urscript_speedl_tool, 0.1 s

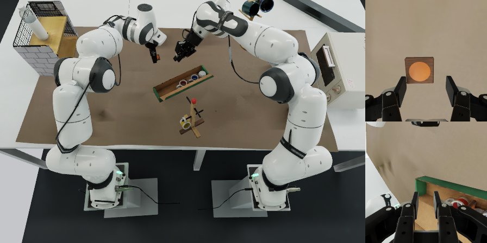R -26 917 756, -62 71 -35, 62 71 34, 26. L -172 1063 883, 0 100 -1, 23 -1 -97, 60. Camera 1079, 0 92 40, 100 0 0

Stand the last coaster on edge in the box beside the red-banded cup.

speedl(in_tool([0.000, 0.000, 0.000, 0.00, 0.00, 0.00]), a=5) # right
rq_move(180) # right
speedl(in_tool([-0.002, -0.006, 0.009, 0.00, 0.00, 0.00]), a=5) # left
rq_move(197) # left
